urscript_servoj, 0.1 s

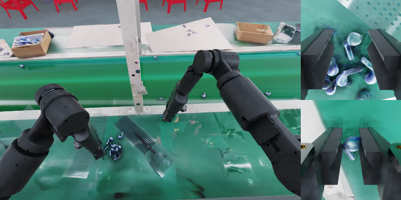R joints -29 104 96 -23 -1 79 111, 638 -105 26, 7 20 -98, -98 21 -3, 15. L joints -118 -114 126 -82 0 118 -161, 490 162 29, 0 -1 -100, 87 49 0, 32. Torso joints 111. Base. Camera 308 -44 613, 58 1 -81, 1 -100 -1
servoj([-0.5070, 1.8136, 1.6723, -0.4025, -0.0194, 1.3715, 1.9314]) # right
rq_move(204) # right
servoj([-2.0630, -1.9896, 2.2027, -1.4369, 0.0079, 2.0660, -2.8175]) # left
rq_move(149) # left
set_torso([0.111])
set_base([0.000, 0.000, 0.0000])

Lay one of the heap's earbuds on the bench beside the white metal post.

servoj([-0.4869, 1.7963, 1.5919, -0.3654, 0.0613, 1.3580, 1.9462]) # right
rq_move(220) # right
servoj([-2.0552, -1.9971, 2.1965, -1.4324, 0.0337, 2.0621, -2.8031]) # left
rq_move(142) # left
set_base([0.000, 0.000, 0.0001])
